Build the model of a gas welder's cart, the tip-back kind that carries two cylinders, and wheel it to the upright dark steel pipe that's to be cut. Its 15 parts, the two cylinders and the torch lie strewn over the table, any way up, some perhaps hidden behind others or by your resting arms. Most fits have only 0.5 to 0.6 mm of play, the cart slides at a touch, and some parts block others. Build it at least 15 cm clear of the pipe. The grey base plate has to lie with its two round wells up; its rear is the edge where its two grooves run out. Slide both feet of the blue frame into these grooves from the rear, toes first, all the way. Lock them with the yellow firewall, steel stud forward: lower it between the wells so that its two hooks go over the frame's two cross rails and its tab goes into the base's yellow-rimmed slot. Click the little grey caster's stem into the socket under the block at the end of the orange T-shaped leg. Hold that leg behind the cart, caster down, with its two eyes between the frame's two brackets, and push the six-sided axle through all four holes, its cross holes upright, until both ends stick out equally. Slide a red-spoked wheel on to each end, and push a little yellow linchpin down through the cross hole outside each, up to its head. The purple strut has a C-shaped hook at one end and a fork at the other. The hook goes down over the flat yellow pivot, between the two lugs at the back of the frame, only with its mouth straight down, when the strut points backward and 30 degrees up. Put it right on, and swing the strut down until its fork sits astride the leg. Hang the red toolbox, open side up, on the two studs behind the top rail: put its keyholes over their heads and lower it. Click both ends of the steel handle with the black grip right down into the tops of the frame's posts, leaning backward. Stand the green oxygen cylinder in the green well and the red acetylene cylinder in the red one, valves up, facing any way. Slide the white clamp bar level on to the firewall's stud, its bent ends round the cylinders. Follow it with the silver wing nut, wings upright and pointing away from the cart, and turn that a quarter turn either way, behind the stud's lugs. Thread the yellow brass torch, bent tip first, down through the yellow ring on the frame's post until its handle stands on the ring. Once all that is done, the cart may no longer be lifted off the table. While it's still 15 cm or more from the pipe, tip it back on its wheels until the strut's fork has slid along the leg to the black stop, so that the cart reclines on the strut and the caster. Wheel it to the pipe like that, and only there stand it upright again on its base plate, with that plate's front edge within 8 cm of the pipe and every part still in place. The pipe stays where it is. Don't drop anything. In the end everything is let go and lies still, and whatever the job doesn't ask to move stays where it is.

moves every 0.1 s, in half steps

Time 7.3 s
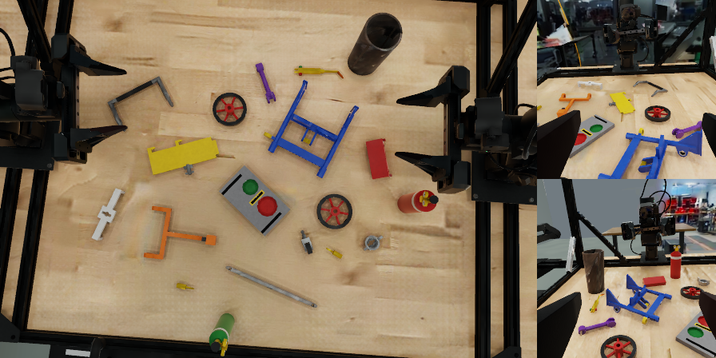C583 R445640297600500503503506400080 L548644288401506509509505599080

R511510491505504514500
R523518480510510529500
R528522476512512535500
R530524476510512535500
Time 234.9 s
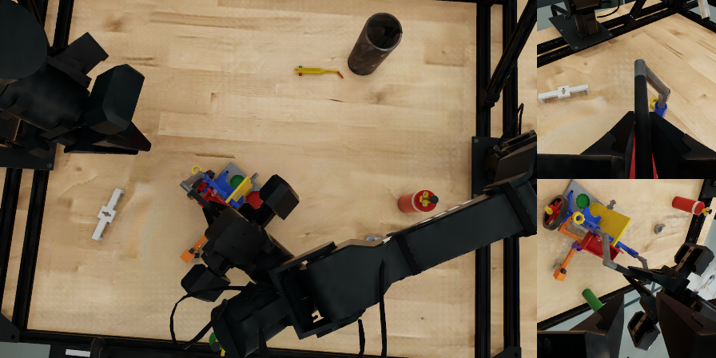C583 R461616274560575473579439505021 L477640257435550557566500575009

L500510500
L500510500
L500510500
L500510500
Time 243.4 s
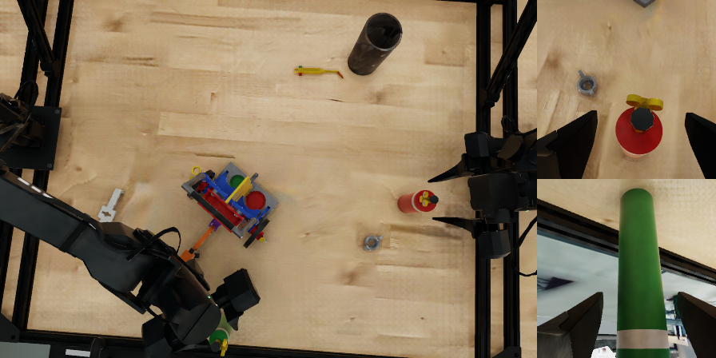C583 R480670204534572439587500549043 L567661261429571496494499600057

R500498498498500498460
R500498500500500500463
R500498498500500500471
R502498500500500500471
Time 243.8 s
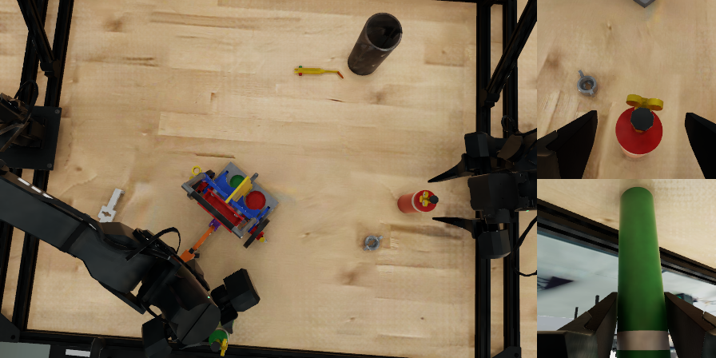C583 R480670204534571439587500549030 L567661261429571496494499600057

R500500500500500500471
hold
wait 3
R500480502
R500458502
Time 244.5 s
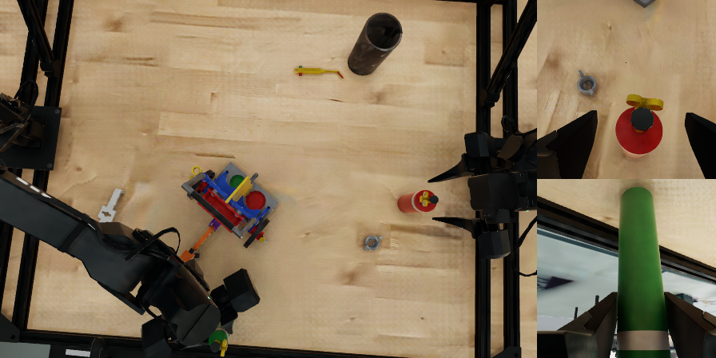C583 R480669204534572439587500549030 L567661261429571496494499600057

R505424508498502494490
R511404515497502490490
R522396531497504486490
R527394542497506482490
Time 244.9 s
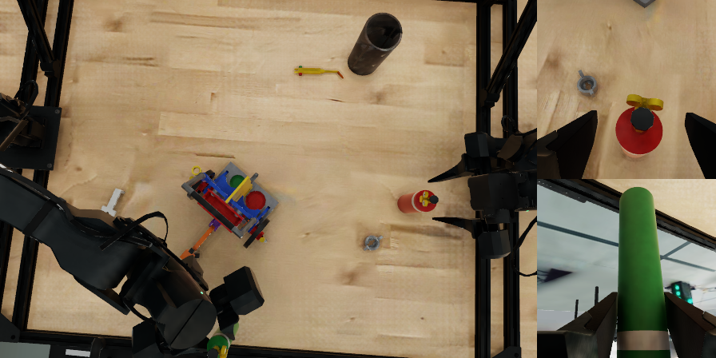C583 R483649208538568437588495547030 L567661261429571496494499600057

R532400558499506480490
R537408570501504480490
R533432568503504482490
R526456564503502486490
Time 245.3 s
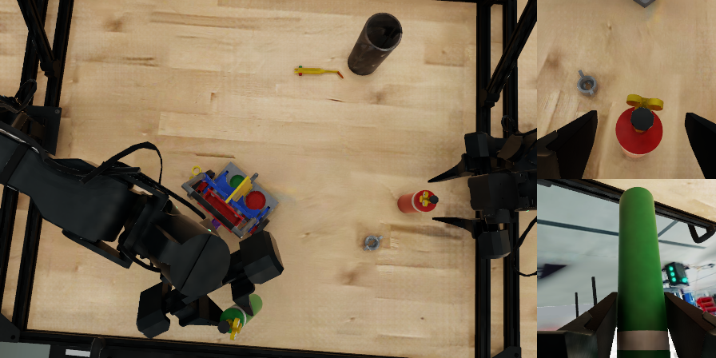C583 R490634220544563436588485545030 L567661261429571496494499600057

R524466561505502488490
R517476541503502492490
R515484545506502494490
R516494557508502495490
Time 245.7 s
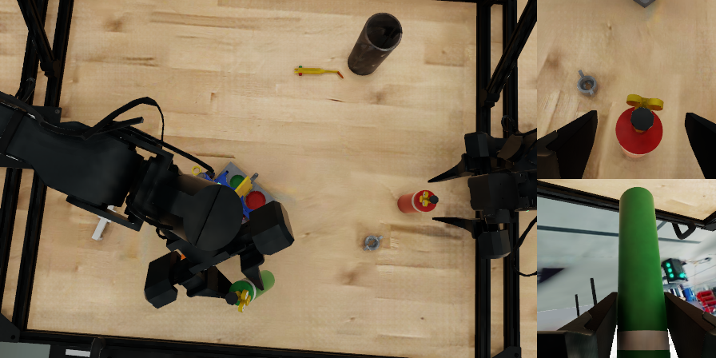C583 R494629231546562437588478543030 L567661261429571496494499600057

R521492571508502495490
R515494549506500496490
R511504547506502500490
R510514557508502501490
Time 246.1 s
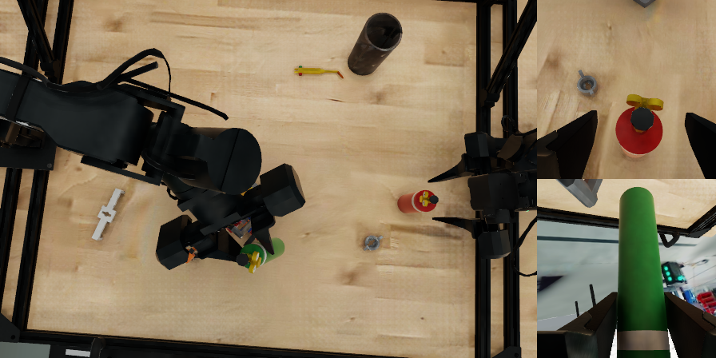C583 R497629243547564439588475541030 L567661261429571496494499600057

R513516573510500501490
R509512549506500500490
R505516546504502504490
R502526556507502508490
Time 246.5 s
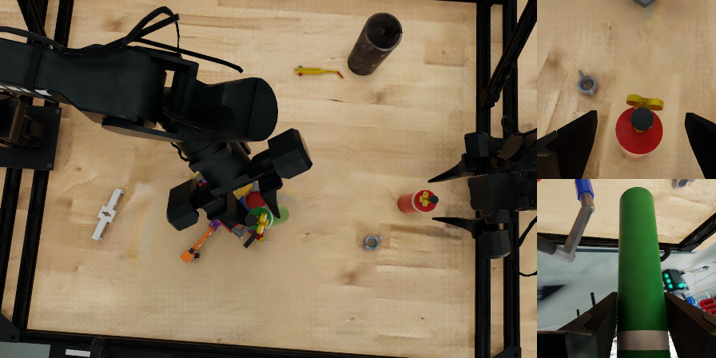C583 R499632254545567442588475540030 L567661261429571496494499600057

R503530570509502507490
R503522548506502504490
R497524542503502508490
R491532551503502510490
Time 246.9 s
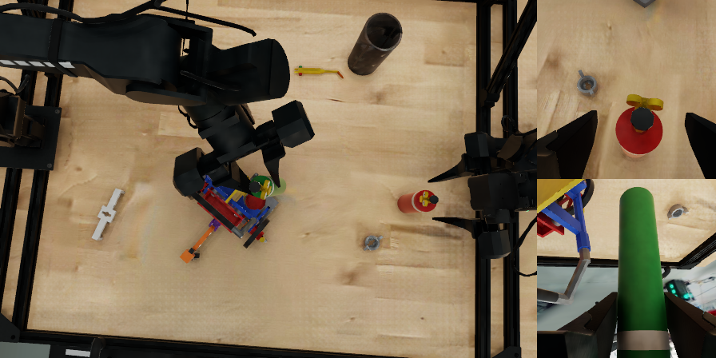C583 R499637265541572444590478538030 L567661261429571496494499600057

R490540563503504512490
R493530543503504510490
R484530537499504512490
R479538544497504514490
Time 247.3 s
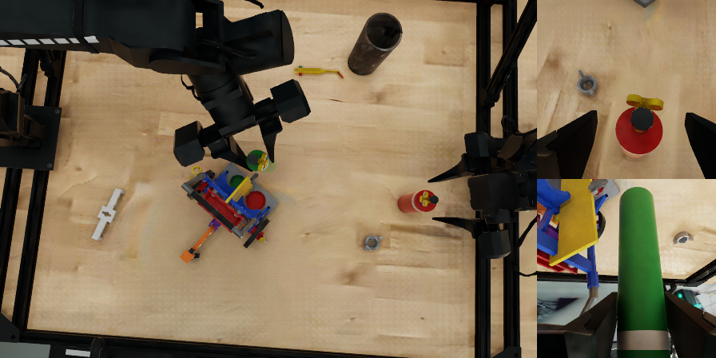C583 R496644275534575443592485535030 L567661261429571496494499600057

R473548552495506516490
R480534535497506510490
R477538510493508509490
R468552494489510511490
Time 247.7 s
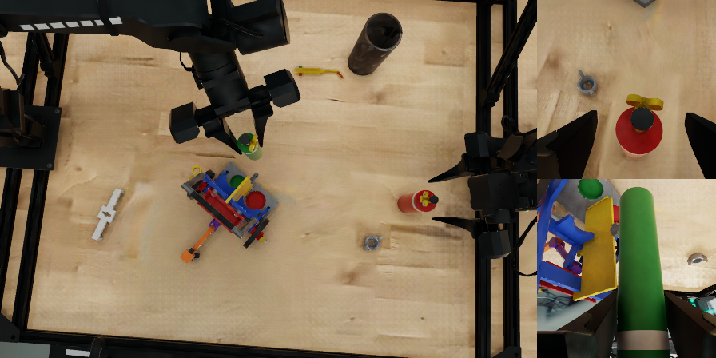C583 R491652280525574438595494532030 L567661261429571496494499600057

R463558492487510511490
R480534495492506507490
R489524485496504502490
R492522476
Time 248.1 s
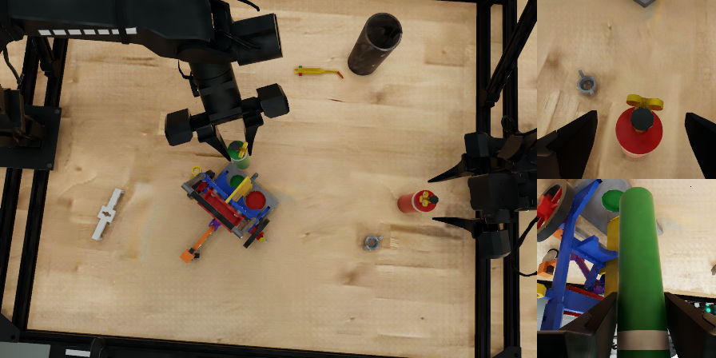C583 R487659279520572434596499528030 L567661261429571496494499600057

R490524473
R493520478
R495514486
R495512490
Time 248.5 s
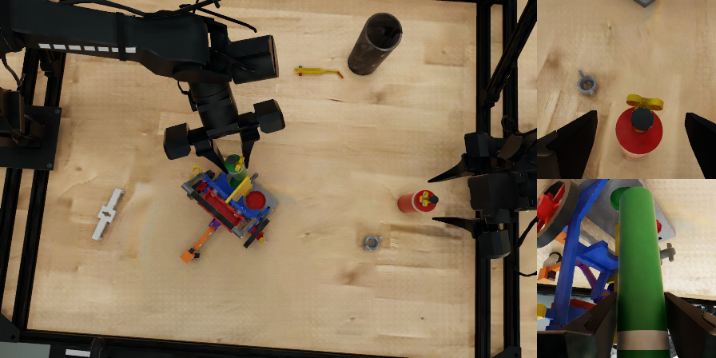C583 R486663274520572433596499527030 L567661261429571496494499600057

R497508488
R497506490
R497506492
R496506494
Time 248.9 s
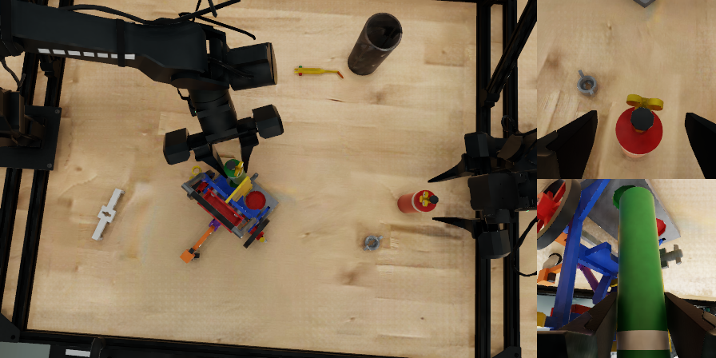C583 R485665272520572433596499527030 L567661261429571496494499600057

R497506492
R497508492498500500490
R498504494
hold
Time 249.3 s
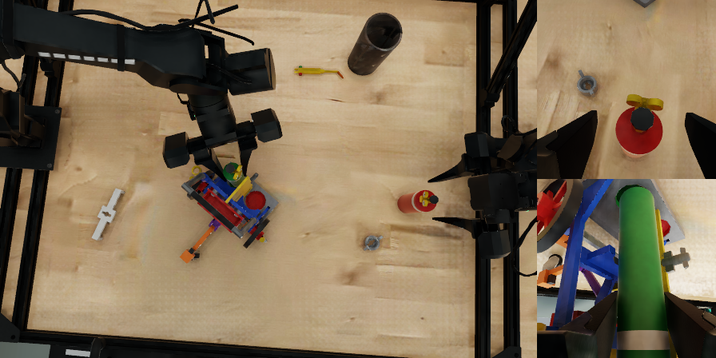C583 R485666271520572433596499527030 L567661261429571496494499600057

hold
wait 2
R498502498
R498506494
R497506492
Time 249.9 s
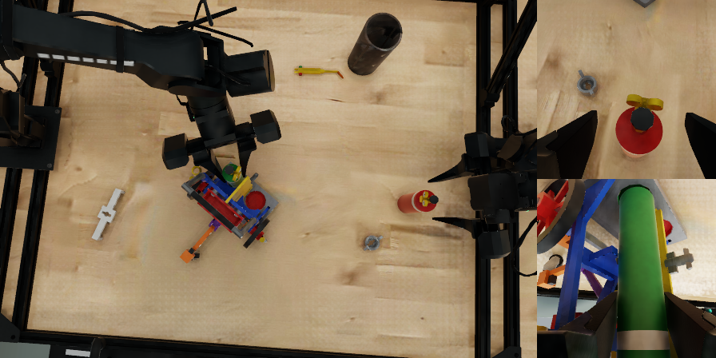C583 R484667271520571433596499527030 L567661261429571496494499600057

R498506496
R498506498
R500504500
R498504500
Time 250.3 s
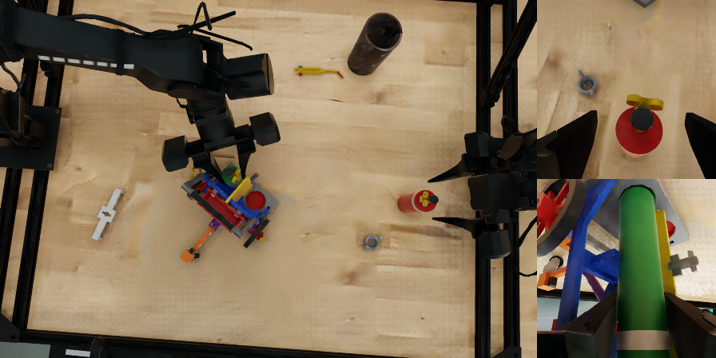C583 R484667270520571433596499527030 L567661261429571496494499600057

hold
R500504498
R502502498
R504500500
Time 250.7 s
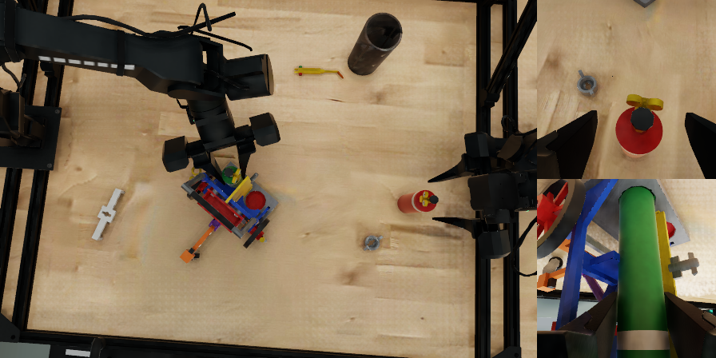C583 R484668270520571433596499527030 L567661261429571496494499600057

R502502502
hold
R498504500
R500506500
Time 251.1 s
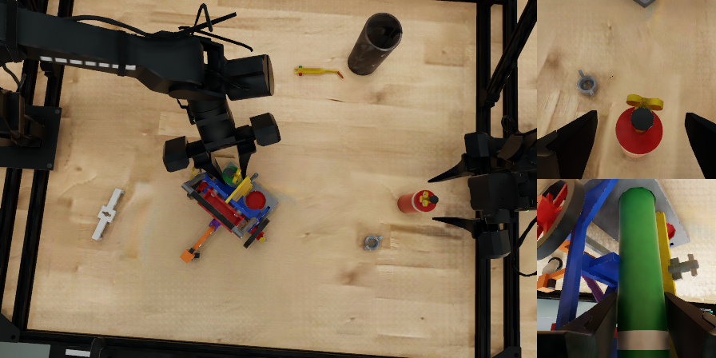C583 R484668270520571433596499528030 L567661261429571496494499600057

R500508500
R500508500
hold
hold
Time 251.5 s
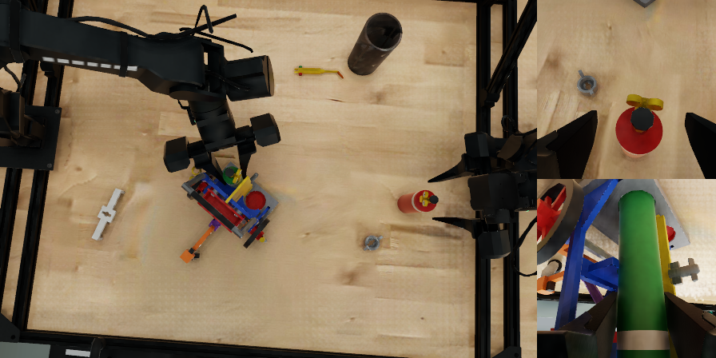C583 R484669270520571433596499528030 L567661261429571496494499600057

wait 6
R500500500500500500514 L500516500
R500500500500500500507 L500528500
R500500500500500500506 L500532500
L500524500
